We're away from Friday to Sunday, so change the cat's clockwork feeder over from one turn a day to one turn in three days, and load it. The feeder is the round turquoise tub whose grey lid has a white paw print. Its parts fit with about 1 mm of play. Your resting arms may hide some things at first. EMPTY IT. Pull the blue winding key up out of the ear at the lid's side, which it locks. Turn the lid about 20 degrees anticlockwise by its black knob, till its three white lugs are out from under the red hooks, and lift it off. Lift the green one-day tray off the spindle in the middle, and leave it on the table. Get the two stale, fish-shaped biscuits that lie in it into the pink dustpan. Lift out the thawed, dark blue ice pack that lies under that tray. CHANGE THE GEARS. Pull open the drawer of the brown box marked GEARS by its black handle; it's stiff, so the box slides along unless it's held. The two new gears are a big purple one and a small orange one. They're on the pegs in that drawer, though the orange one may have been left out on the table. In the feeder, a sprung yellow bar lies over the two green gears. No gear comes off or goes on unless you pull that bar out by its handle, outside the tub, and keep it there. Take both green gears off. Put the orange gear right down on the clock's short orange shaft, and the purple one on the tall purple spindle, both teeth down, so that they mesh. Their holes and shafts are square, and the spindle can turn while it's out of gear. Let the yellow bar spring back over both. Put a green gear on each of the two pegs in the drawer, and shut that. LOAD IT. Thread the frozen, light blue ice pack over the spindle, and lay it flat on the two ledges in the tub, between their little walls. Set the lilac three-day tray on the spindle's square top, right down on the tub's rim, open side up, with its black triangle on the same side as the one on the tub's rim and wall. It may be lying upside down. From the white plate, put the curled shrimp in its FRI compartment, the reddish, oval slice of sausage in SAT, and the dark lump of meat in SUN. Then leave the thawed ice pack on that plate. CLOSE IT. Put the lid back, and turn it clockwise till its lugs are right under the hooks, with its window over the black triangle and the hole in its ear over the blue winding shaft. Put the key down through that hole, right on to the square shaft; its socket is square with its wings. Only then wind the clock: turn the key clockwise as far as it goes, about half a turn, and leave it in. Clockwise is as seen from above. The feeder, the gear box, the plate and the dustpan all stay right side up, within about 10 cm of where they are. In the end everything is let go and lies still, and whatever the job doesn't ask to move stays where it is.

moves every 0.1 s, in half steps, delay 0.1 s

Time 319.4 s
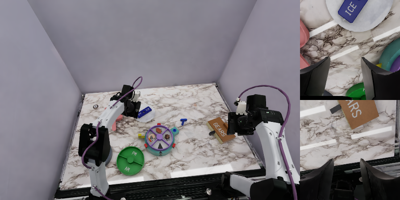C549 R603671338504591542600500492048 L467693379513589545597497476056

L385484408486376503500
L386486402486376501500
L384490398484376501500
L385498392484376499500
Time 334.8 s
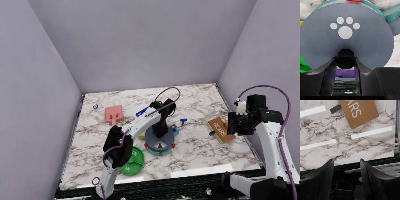C549 R603671338504591542600500492048 L509697350498597522600500509030

L508504495498528500490
L506502497498520500490
L506502497498516500490
L506502495498516500490
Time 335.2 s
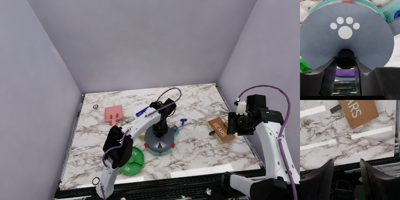C549 R603671338504591542600500492048 L509697350499597522600500501030

L504502494498516500490
L504502494498514500490
L504502494498510500490
L504502494498506500490
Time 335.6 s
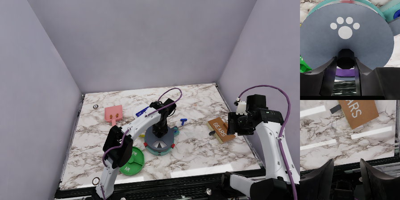C549 R603671338504591542600500492048 L510697350500597522600500496030

L502502494
L502502494
L502502494
L502502494
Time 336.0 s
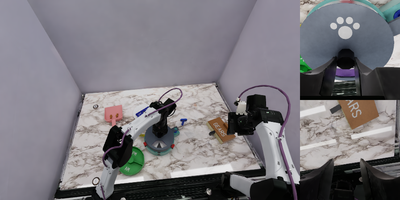C549 R603671338504591542600500492048 L510697350501597522600500494030

L502502494
R500500500500500500481 L502502496498498500518
R500500500500500500481 L502502496498498500518
R500500500500500500486 L502502496500498500516
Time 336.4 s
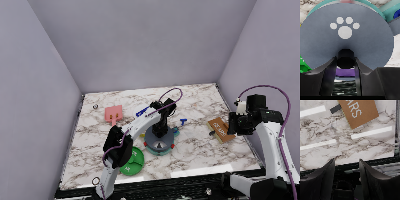C549 R603671338504591542600500492037 L510697349501598522600500493038

hold
L494502503
L494500505
L495500508
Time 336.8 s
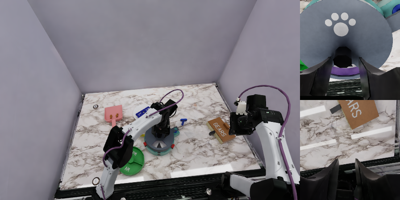C549 R603671338504591542600500492030 L511698348501598521600500492047

R470500522494478499500 L494478505
R442500543488456499500 L496456506
R410500567482428498500 L492438503
R397498578478412496500 L490422503
R395498576479402492500 L470428494502494500500
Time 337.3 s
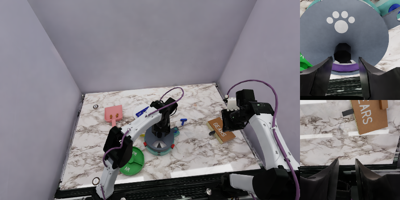C549 R595672345496593536599499514030 L511693349502597522600499492047

R396500570477396490500 L449436484500492502500
R400506562477394488500 L414434473502488502500
R403510556477392486500 L386428466504484502500
R407518550477392482500 L351432455506482502500
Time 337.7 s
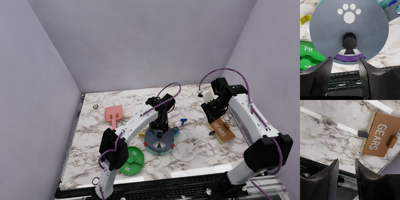C549 R578672359487597522580497559030 L506685347502597523600499495047

R408522548480390480500 L333436452510478503500
R409532551482390476500 L320454449512478505500
R413542553484388473500 L321464453514480505500
R424562550486396471500 L323474457515480507500
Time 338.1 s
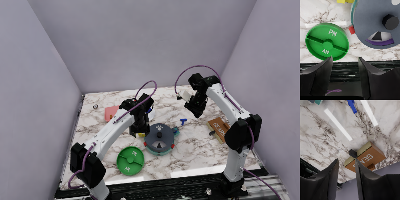C549 R561677371488599509539497592030 L480675337500597526600498509047

R434578545490404471500 L325482461515482507500
R462580527492428475500 L325488461515482509500
R483572517495450484500 L323492461515484511500
R499542512499472490500 L327494459513488511500
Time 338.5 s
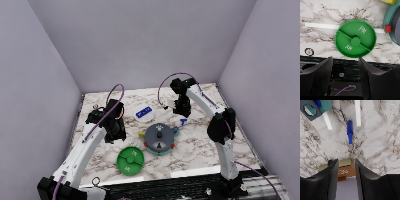C549 R549689377497600501497499600030 L452672328494594532597498525047

R505524506499484494500 L329498458511492509500
R506512502498492496500 L337500460509496507500
R506510499496494496500 L341502463507500507500
R506510495496496496500 L370504473506508504500
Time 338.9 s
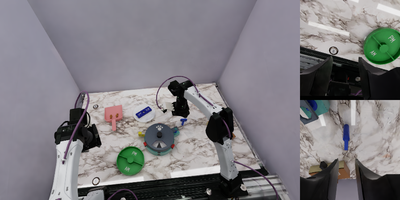C549 R548692379499600502489498599030 L424671319483592536591500542047

R507510493494496496500 L395504483506514504500
R507510493494498498500 L442504501506520502500
R505508492 L473506512504520500500
R505508492 L490506519502518500500
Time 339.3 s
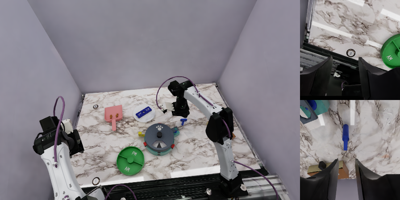C549 R548692379499600502487498599030 L408670313480591537590502544047

R504506494 L495506518502512498500
R504504496 L495506516502508498500
L495506516502508498500
L495504514
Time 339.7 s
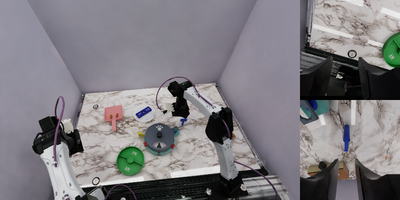C549 R549693379500600501487499599030 L408671314482591538592501539047

L495502508
L498500504
hold
hold
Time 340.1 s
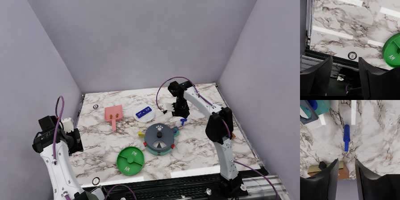C549 R549693379500600501487499599030 L407671316484590539593501537047

hold
R502516498500508498500
R506532501500514498500
R506544501502516500500
R501542508506516502500
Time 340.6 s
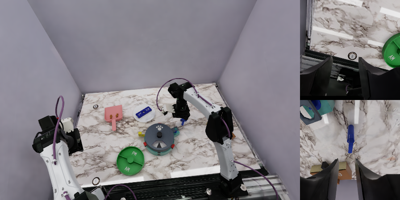C549 R550696377502600497489503599030 L407671316484590539593501537047

R497534516508512503500
R490522519512508505500
R491520517510506505500
R493526511508506503500
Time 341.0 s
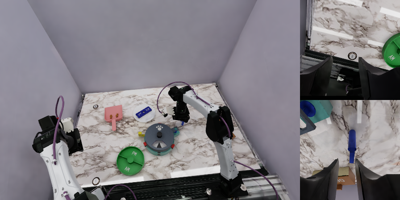C549 R551703377502600497492503600030 L407671316484590539593501537047

R493514511508504503500
R493506513508504503500
R491498515508504505500
R493496513508504503500
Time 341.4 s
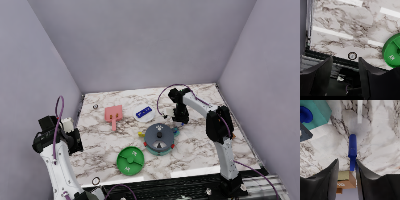C549 R551706376502600497493503600030 L407671316484590539593501537047

R493494511508504503500
R495494512506504502500
R495494508506504502500
R496494506
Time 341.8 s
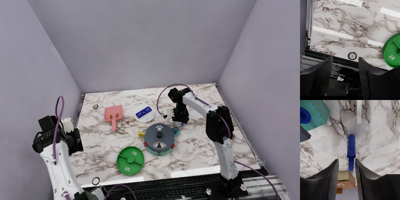C549 R551706377502600498494502600030 L407671316484590539593501537047

R496494504
R498494502
R498494500
R500494500
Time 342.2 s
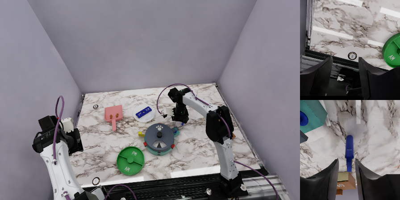C549 R551706378501600499495501600030 L407671316484590539593501537047

R500494500
R500496500
R500496500
R500496500
R500496500
R500496500
R500496500
R500496500500500500470
R500496500500500500470
R500496500500500500480
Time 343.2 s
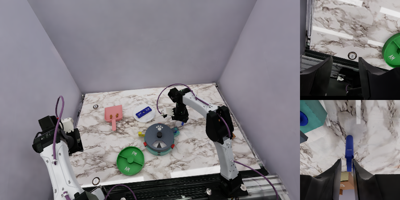C549 R551706378502600499495501600014 L407671316484591539593501537047

R498496502500500500493
R498496502502500502493
R498496502502500502493
R498496502
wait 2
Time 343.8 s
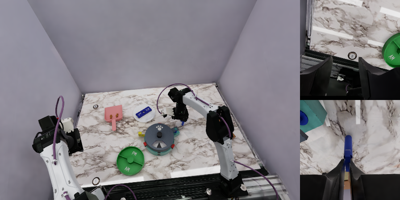C549 R550705378501600500495500600008 L407671316484591539593501537047

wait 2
R500478498
R500456498500498500493
R493420491500488500493
R485390485502480500493
R469372457500462500493
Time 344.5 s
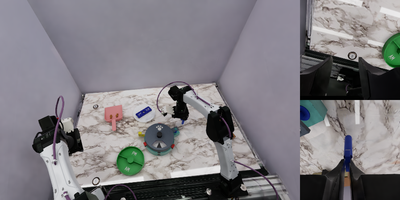C549 R550700379501600501494499600008 L407671316484591539593501537047

R458370430498446498493
R442404407494438496493
R434440398492436495493
R450488422492452495493
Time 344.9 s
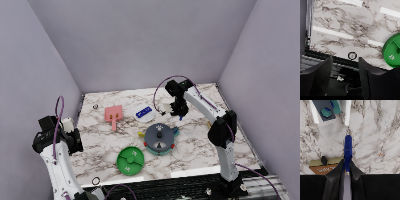C549 R542681371498600505472495596008 L407671316484591539593501537047

R468524445491468493493
R482546470493484493493
R487550487494492496493
R486536497
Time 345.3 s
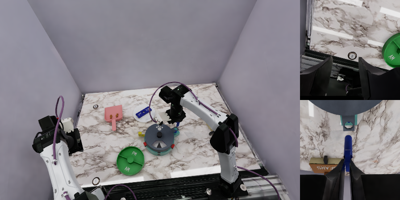C549 R538682361501600501457500590008 L407671316484591539593501537047

R486518503
R488508503
R490506499
R492506499
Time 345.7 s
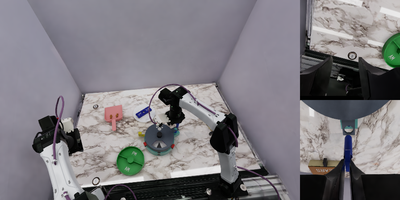C549 R537685361501600501457500590008 L407671316484590539593501537047

R492506497
R494506498
R496506498
R498506500
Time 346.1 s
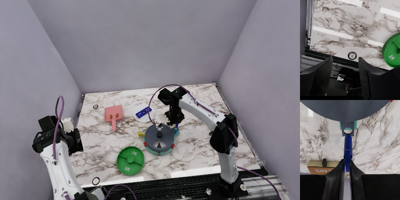C549 R536685361500600501456499590008 L407671316484590539593501537047

R500506500
R500506500
R500506500
R500506498
R500506498
R500506500
hold
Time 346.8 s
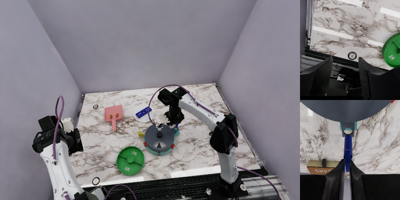C549 R536685361501600501455500590008 L407671316484590539593501537047

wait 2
R498504500
R496508498498500502493
R496510498
R496514498
R496512498
R496508498
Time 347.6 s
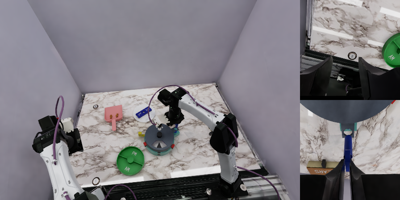C549 R536686361501600501455500590008 L407671316484590539593501537047

R496506498
R498506496
R498506496
R498506496
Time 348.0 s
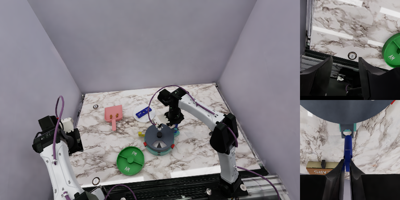C549 R536686361500600501455499590008 L407671316484590539593501537047

R498504496
R498502498
R498502498
hold
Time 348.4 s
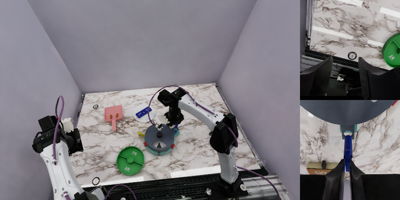C549 R536687361500600500455500590008 L407671316484590539593501537047

hold
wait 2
R502504500
R502508500
R502512500
